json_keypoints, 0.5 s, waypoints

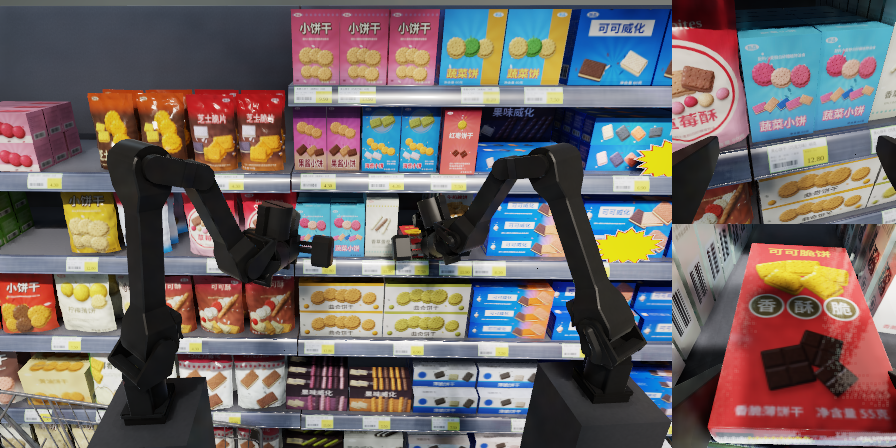R 480 -180 21, 87 1 -49, 3 -100 3, 75. L 354 132 109, 93 -29 -24, -30 -95 -1, 86. Camera -554 105 538, 92 -5 -39, -6 -100 0
{"right": {"points": [375.7, -182.0, 80.4, 478.5, -132.9, 19.8, 481.6, -227.8, 22.6]}, "left": {"points": [243.2, 166.9, 137.9, 338.6, 81.9, 108.0, 370.2, 183.0, 109.3]}}

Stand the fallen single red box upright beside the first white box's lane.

{"right": {"points": [365.7, -183.1, 81.4, 469.1, -136.5, 21.7, 471.9, -226.5, 24.2]}, "left": {"points": [243.2, 167.0, 137.9, 338.5, 82.0, 107.9, 370.2, 183.1, 109.2]}}
